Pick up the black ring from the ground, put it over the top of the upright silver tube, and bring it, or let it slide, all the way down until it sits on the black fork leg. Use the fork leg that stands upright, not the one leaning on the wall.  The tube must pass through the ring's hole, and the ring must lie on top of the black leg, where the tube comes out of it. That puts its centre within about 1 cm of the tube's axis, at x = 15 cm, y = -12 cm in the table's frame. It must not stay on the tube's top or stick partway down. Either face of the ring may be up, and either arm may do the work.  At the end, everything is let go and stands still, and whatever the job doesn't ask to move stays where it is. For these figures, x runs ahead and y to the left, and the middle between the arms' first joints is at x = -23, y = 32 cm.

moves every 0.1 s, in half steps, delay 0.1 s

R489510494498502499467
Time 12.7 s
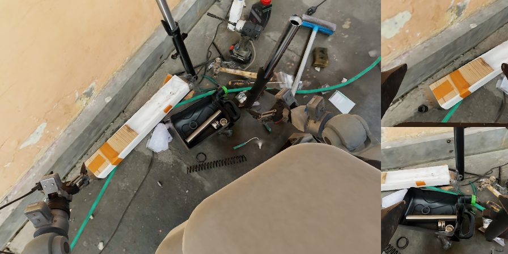C573 R553704339439557555567500575101e640647216 L403708283484557581597493524101e448660139

R480522487497502496467
R454548471494506495476
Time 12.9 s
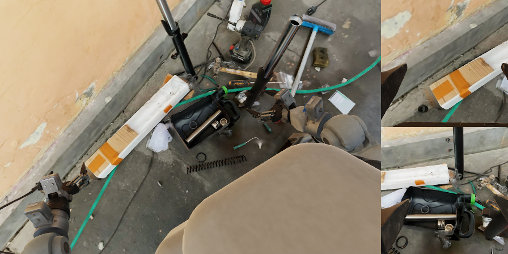C573 R553706338440558555567499574084e639648216 L403708283484557581597493524101e448660139

R437568460490512493493
R422586450485516490500e484552521
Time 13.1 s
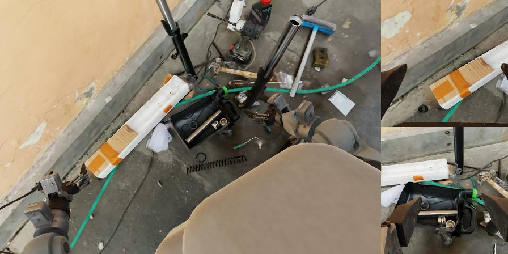C573 R549712336444561556570498571070e638651216 L403708283484557581597493524101e448660139

R419594448481518488500e473574531
R420602445478520486500
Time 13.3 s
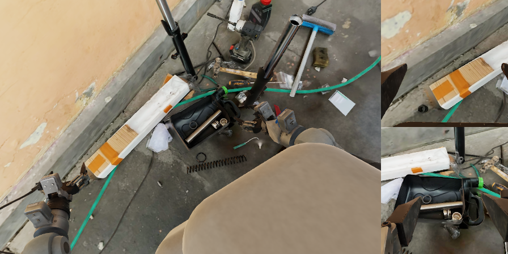C573 R543722332452567557575498566069e635657218 L403708283484557581597493524101e448660139

R424606447476522485500
R427612450475522487500e494584628
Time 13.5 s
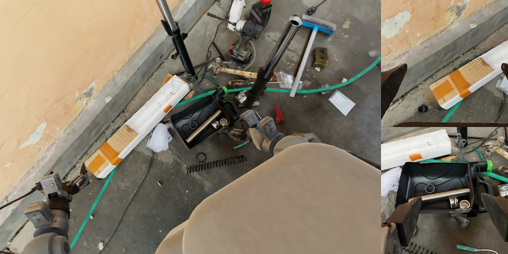C573 R536732327460573555581499559069e631666222 L403708283484557581597493524101e448660139

R437622449475520483500e475588625
R439628448474520484500
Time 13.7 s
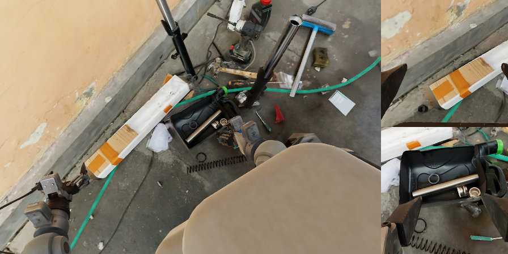C573 R530742323469580552586500552069e629674232 L403708283484557581597493524101e448660139

R441624453477518488500
R448626457480516492500e412564513
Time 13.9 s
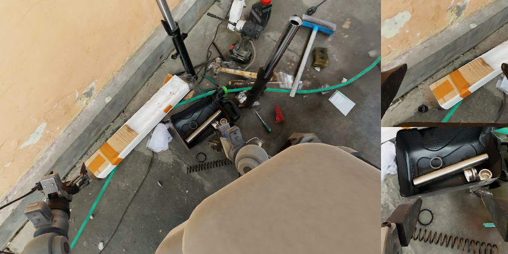C573 R525755318477585547589500545069e622683237 L403708283484557581597493524101e448660139

R454628458481514493500e427550523
R464622465490508493500
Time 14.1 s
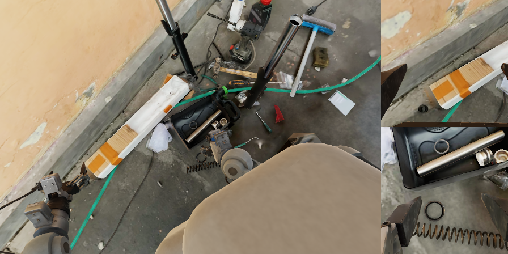C573 R519767314481589542592501540069e613688238 L403708283484557581597493524101e448660139

R465614468
R478596473e485516542
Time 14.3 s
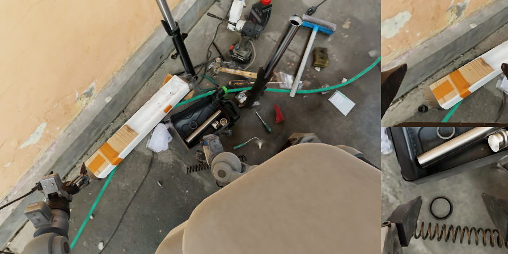C573 R515778311483590541593500538069e608692240 L403708283484557581597493524101e448660139

R484580478e494514551
R493552492
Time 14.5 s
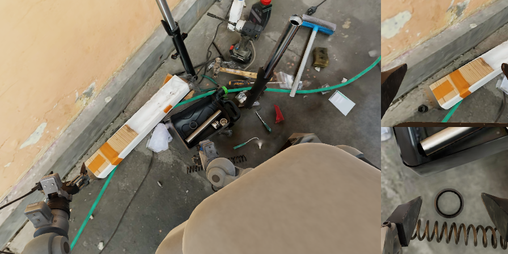C573 R513787308484590540593500537069e606693243 L403708283484557581597493524101e448660139

R497534492
R500516496e504502522
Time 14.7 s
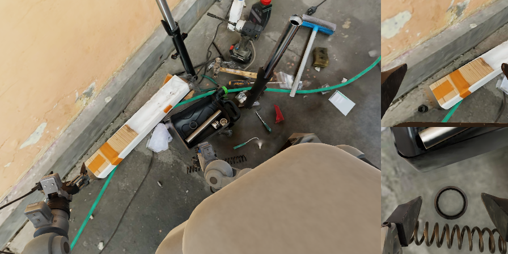C573 R512791307484590540593499538069e606694247 L403708283484557581597493524101e448660139

R498506499e506500519
hold
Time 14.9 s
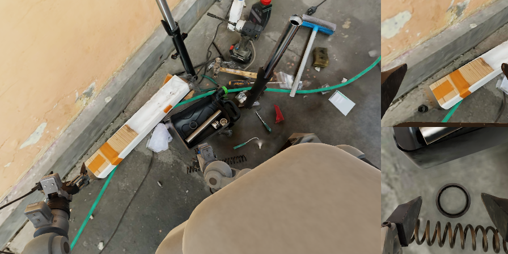C573 R512793307484590540593500538069e606695248 L403708283484557581597493524101e448660139

hold
hold
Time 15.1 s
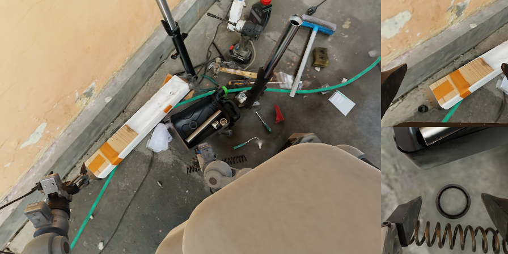C573 R512793307484590540593500538069e606695249 L403708283484557581597493524101e448660139

hold
R504512497
R507524495
R507538495
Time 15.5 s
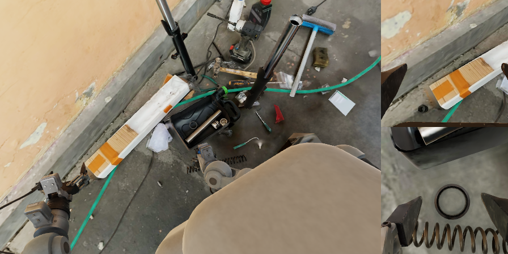C573 R512794307484590540593500538069e606695249 L403708283484557581597493524101e448660139

R505544496e498504526
R503534499e499504529
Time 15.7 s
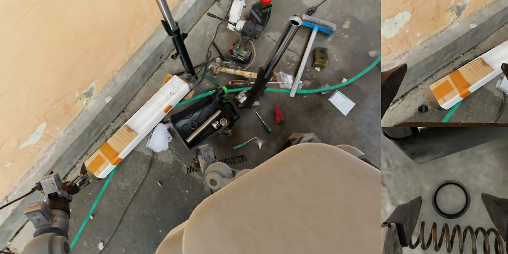C573 R513797307484590540593500538069e606695249 L403708283484557581597493524101e448660139

R503522499
R500510500500500500465
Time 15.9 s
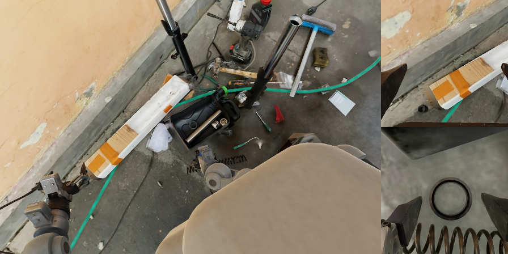C573 R513801307484590540593499538069e605695252 L403708283484557581597493524101e448660139

R499504497499500502465
R496500498499500502474
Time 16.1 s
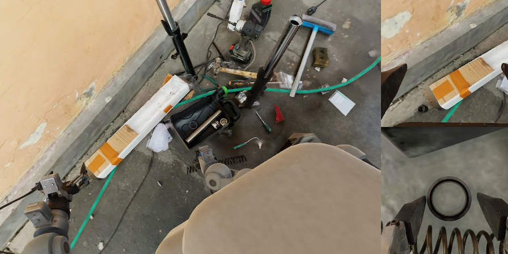C573 R513802307484590540593499538056e605695253 L403708283484557581597493524101e448660139

R498498499500500500484
R501498498500500500484
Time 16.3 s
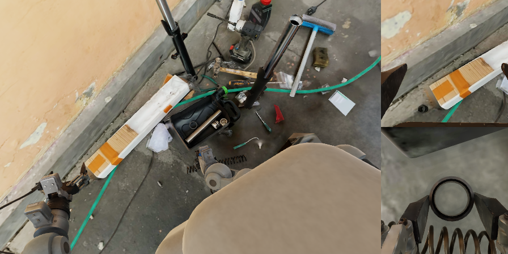C573 R513802306484590540593500538051e605695253 L403708283484557581597493524101e448660139

R498500499500500500484
hold
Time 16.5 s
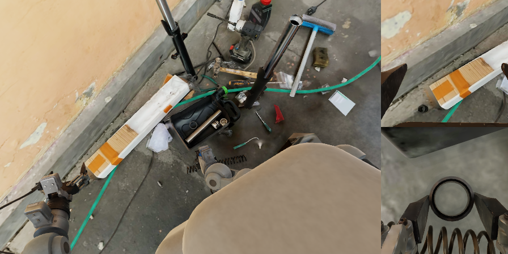C573 R513802307484590540593499538051e605695253 L403708283484557581597493524101e448660139

hold
R500486500
R502472501
R506438505
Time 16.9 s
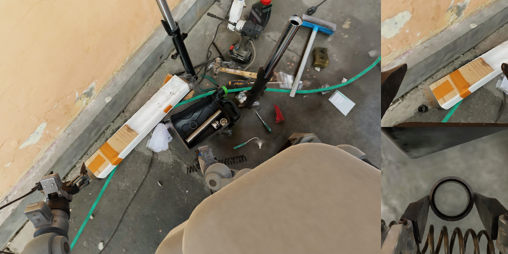C573 R513800306484590540592499538051e606695253 L403708283484557581597493524101e448660139

R512412511
R511388517501494503490
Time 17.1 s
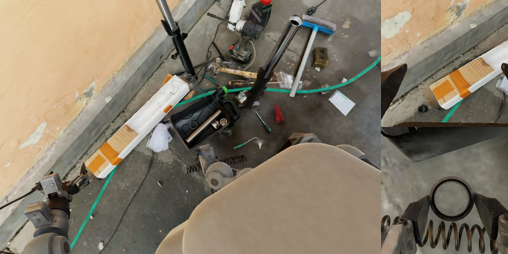C573 R514794307485591540592499538051e608694252 L403708283484557581597493524101e448660139

R511380517501488503490e556472531
R513376523501482503490e563466553
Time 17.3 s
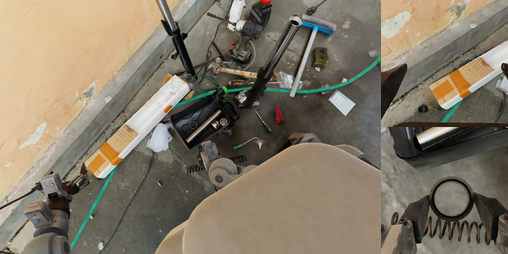C573 R516783308484591539591499541051e613691253 L403708283484557581597493524101e448660139

R510374523501476503490
R510374528503474504490
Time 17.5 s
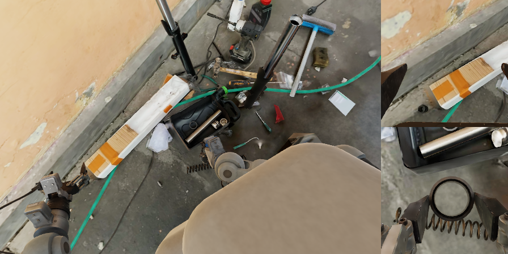C573 R518772309481591537588499547051e620688258 L403708283484557581597493524101e448660139

R514374530504472502490
R519378528502468501490e567426609
